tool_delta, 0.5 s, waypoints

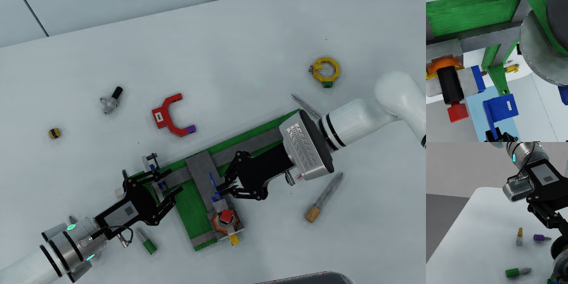R 19 898 169, -79 51 -34, -40 -1 92, 4. L -73 871 174, 77 23 59, -52 -30 80, 28. Camera 1063, 0 96 27, 100 0 0

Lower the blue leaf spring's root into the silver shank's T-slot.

R493500506499501501496 L500500500500500500501
